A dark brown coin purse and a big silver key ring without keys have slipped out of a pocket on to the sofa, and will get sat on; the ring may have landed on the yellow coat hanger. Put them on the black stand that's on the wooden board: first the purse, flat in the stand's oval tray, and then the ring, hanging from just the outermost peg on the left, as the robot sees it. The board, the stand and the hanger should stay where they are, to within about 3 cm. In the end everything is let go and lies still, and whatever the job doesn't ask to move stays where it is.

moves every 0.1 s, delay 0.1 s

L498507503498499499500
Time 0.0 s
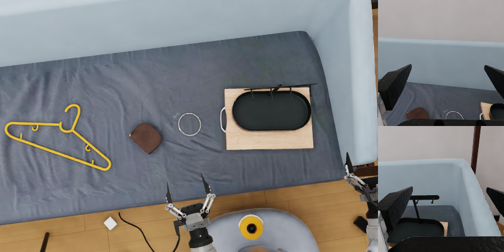C581 R626776277484503599599505516098e648750117 L496773257474492596597499526097e512750100

L495513506496497498500
L489529512491493495500e486514515
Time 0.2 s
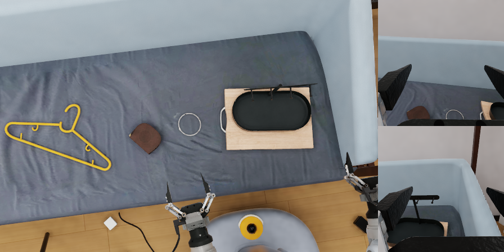C581 R626776277484503599599505516098e648750117 L495776258473495596596499527097e511751102

L486542518487490492500e482520522
L486551524485490491500
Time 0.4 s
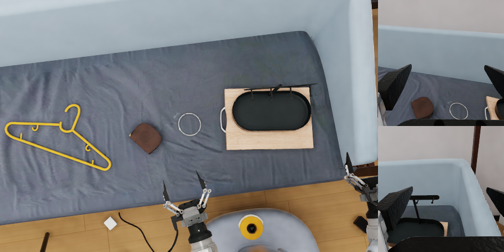C581 R626776277484503599599505516098e648750117 L491785261465507593593496535097e510755106

L483557527483489489500
L481559528483487489500e502534545
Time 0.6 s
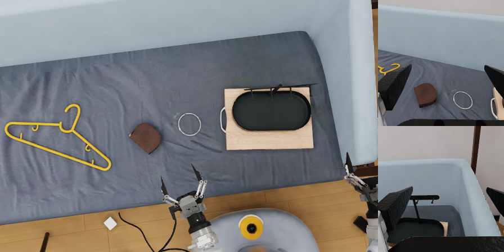C581 R626776277484503599599505516098e648750117 L488798266459523588590494543097e510761113

L478557528483486490500e496534552
L481558530482488490500
